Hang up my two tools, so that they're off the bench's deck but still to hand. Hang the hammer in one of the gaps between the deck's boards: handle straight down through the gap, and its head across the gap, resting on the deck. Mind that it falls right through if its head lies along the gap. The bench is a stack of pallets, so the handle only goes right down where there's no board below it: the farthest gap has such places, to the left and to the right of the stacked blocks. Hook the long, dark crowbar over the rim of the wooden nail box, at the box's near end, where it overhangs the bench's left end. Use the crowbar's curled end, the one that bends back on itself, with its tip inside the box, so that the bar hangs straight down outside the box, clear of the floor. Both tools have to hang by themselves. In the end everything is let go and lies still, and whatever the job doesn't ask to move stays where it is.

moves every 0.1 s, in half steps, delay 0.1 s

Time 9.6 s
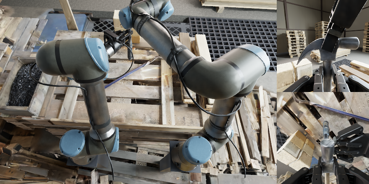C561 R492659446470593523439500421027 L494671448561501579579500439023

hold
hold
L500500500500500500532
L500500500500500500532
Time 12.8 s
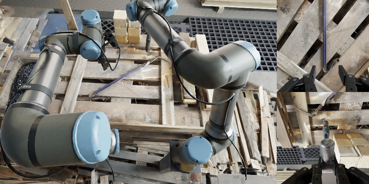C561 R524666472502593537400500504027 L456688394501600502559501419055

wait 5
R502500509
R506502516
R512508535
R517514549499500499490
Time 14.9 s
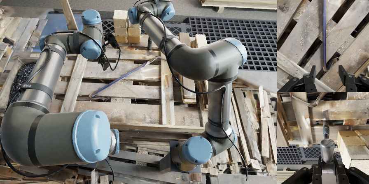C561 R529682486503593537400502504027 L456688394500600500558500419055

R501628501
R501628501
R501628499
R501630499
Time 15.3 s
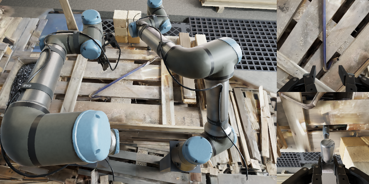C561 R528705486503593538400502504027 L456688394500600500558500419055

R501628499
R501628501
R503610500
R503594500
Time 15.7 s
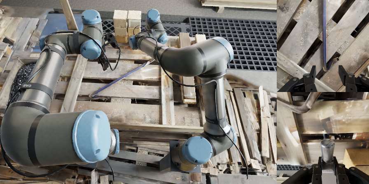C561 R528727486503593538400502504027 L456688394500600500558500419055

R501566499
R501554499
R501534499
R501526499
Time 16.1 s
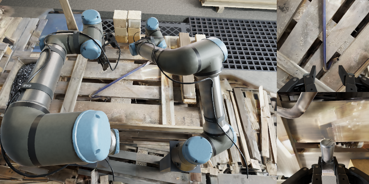C561 R528737486503593538400502504027 L456688394500600500558500419055

R503514500
R503510500
R501506499
R501506499
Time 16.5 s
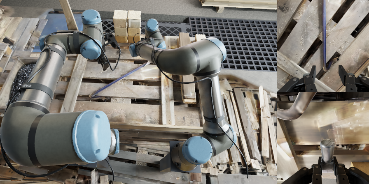C561 R529740486503593537400502504027 L456688394500600500558500419055

R501506499
R501504499
hold
hold
hold
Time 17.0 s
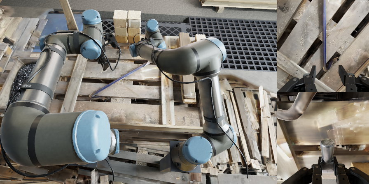C561 R529740486503593537400502504027 L456688394500600500558500419055

R500502500500500500531
R500500500500500500531
R501500501500500500531
R500502500500500500523
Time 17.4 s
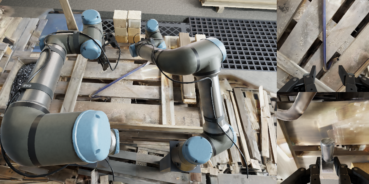C561 R529740486503593537400502504041 L456688394500600500558500419055

R500492497500500500511
R499480493
R501454480
R502434472
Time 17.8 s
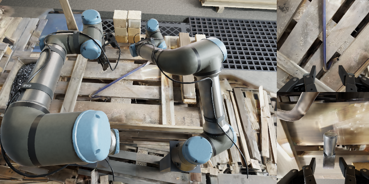C561 R529740486503593537400502504058 L456688394500600500558500419055

R519416459 L505508503
R538410453 L512514508
R571408442 L527534519
R593412439 L537548523
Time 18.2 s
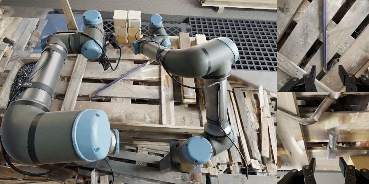C561 R534725478503593537400502504058 L457690395500600501558501419055

R609418435 L555572537
R610418434 L566582543
R613418434 L574592550
R611418433 L574592550
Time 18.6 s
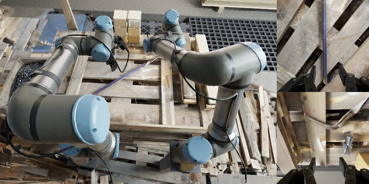C561 R550712468503593537400502504058 L465700401500600501558501419055

R613420434 L561578545
R611420433 L552564537
R603426441 L533542525
R589434447 L523530517
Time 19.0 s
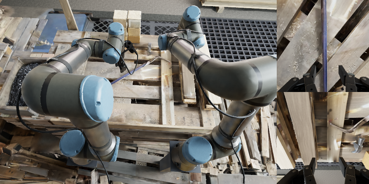C561 R571698456503593537400502504058 L477715409500600500558500419055

R562454464 L509512508
R541468474 L505504503
R516486488
R507492493
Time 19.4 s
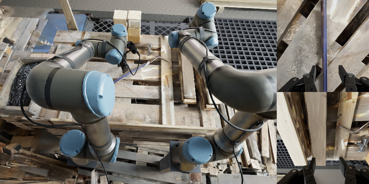C561 R584688448503593537400502504058 L480718411500600500558500419055

hold
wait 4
L497514500
L497526500
L494558500
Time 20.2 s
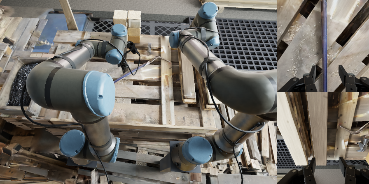C561 R584688448503593537400502504058 L480719411500600500558500419055

L493580498
L492598500500498500500
L492598500
L494580500
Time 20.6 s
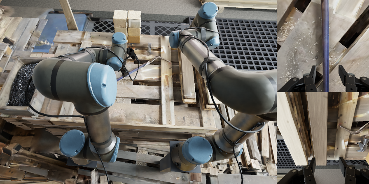C561 R584688448503593537400502504058 L479733411500600500559501419055

L496564498
L497536500499500501460
L499524499499500501460
L499508499500500500460
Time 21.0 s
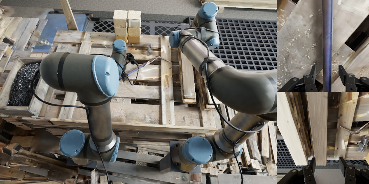C561 R584688448503593537400502504058 L478744411499600500559500419047

L500504500500500500460
L499502499500500500475
L499496496500500500478
L501498499500500500478
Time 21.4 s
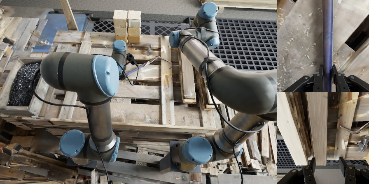C561 R584688448503593537400502504058 L478744411499600500559500419023

L500500500500500500477
hold
hold
L500510500
L500502500
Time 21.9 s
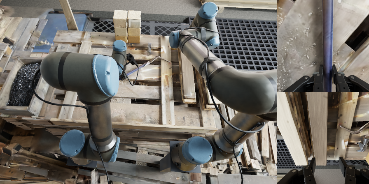C561 R584688448503593537400502504058 L478745411499600500559500420023

L500492500
L500500500
L500500500
hold
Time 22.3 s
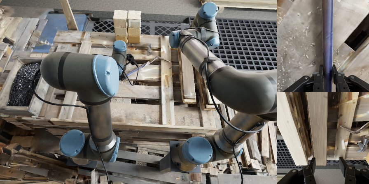C561 R584688448503593537400502504058 L478745410499600499559500420023

L500508500
L500508500
L500508500
L499506496
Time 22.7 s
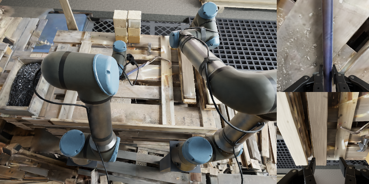C561 R584688448503593537400502504058 L478745412499600500559501420023

L500506500
L500504497
L500504503
hold
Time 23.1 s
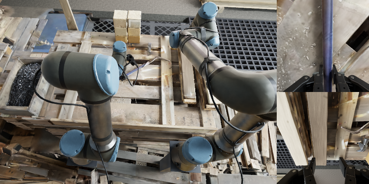C561 R584688448503593537400502504058 L478746411499600500559500420023

L501502504
hold
hold
L500500500500500500516
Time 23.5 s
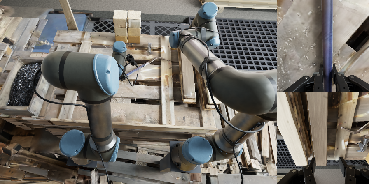C561 R584688448503593537400502504058 L478746411499600500559500420023

L500500500500500500516
L500500500500500500516
L500500500500500500510
hold
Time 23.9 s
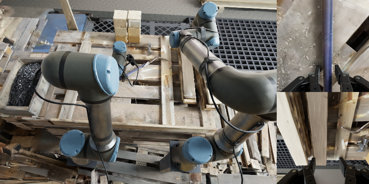C561 R584688448503593537400502504058 L478746411499600500559500420039

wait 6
L500496500
L500492500
L500492500
L501494501
hold
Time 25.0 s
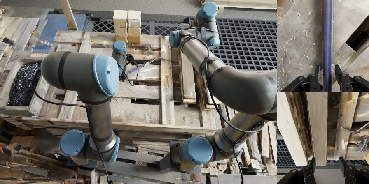C561 R584688448503593537400502504058 L478745411499600500559500420038

hold
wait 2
L500500500500500500462
L500500500500500500462
L500500500500500500463
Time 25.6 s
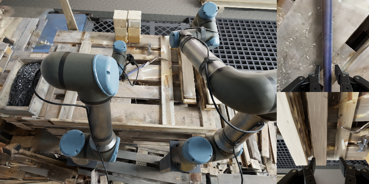C561 R584688448503593537400502504058 L478745411499600500559500420030

L500500500500500500477
L500500500500500500478
L500500500500500500478
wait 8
L500496500
L500492500
L500480500
L500470503
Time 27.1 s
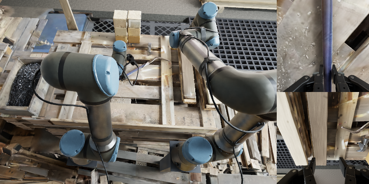C561 R584688448503593537400502504058 L478745410499600499559500420022

L501470504
L500472503
L500470503
L500464503
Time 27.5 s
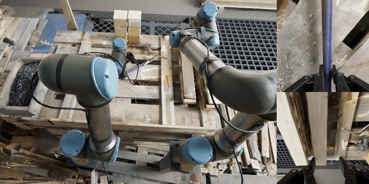C561 R584688448503593537400502504058 L478740410499600499559500419022

L500462506
L500474506
L500474503
L500472503
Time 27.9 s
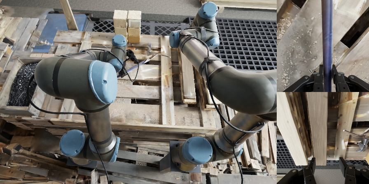C561 R584688448503593537400502504058 L478735411499600499559500419022

L500462503
L500472506
L500484503
L500494503
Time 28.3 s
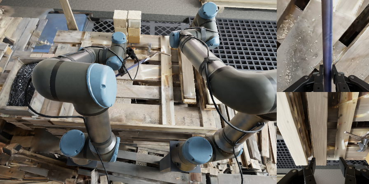C561 R584688448503593537400502504058 L478730411499600499559500419022

L500496503
L500496503
L500496503
L500496503
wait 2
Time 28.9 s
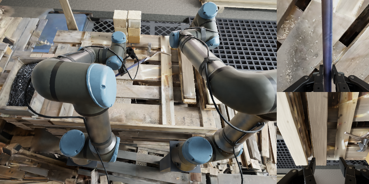C561 R584688448503593537400502504058 L478730411499600500559500420022

hold
L494494500500498500490
L489490497500494500490
L473474494500488500490
L465464491500482500490
L446446484500474500490
L436438482500470500490
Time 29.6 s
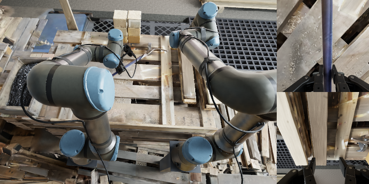C561 R584688448503593537400502504058 L473724410499600500566501425022

L416418478500460500490
L408408475499456499490
L394398471499448499490
L390398470499448499490
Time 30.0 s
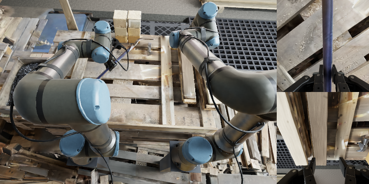C561 R584688448503593537400502504058 L459709406499600499582500443022

L383406465499444501490
L380414462497444500490
L378430456497442500490
L375436453496440498490
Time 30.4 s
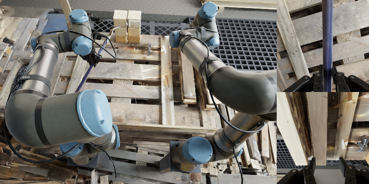C561 R584688448503593537400502504058 L437693399500600498597500475022

L374450449496440498490
L371456446493438498490
L370466442493438498490
L369466440492438497490
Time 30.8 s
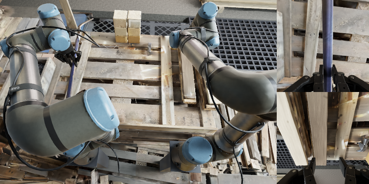C561 R584688448503593537400502504058 L417684391502600496600498508022

L368470439493438498490
L369468440493438498490
L372472440492438497490
L372474437492438494490
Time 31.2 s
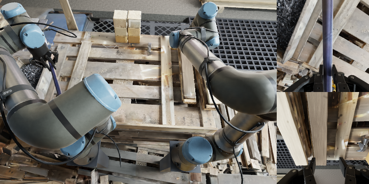C561 R584688448503593537400502504058 L391677379506600492587499550022

L378482432491440490490
L381484429491440487490
L388490426491444481490
L391494423491444478490
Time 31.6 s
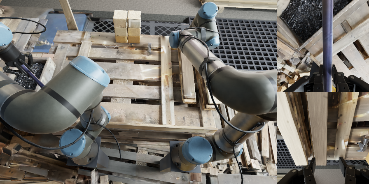C561 R584688448503593537400502504058 L369673367516598491562497579022

L397500418493444474490
L400502415493444471490
L405506411493446468490
L406508412495446467490
